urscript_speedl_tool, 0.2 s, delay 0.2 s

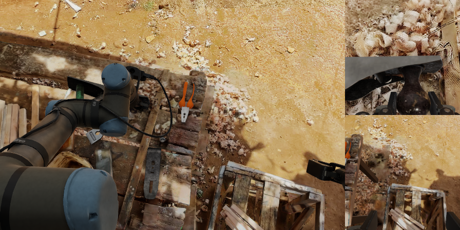R 347 648 189, 8 88 48, 98 2 -20, 88. L -140 1022 524, 7 98 20, 96 -1 -29, 43. Camera 1073, 0 90 44, 100 0 0

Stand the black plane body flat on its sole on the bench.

speedl(in_tool([0.000, 0.000, 0.000, 0.00, 0.00, 0.00]), a=5) # right
rq_move(0) # right
speedl(in_tool([0.039, -0.003, -0.013, -0.02, -0.66, -0.02]), a=5) # left
rq_move(161) # left
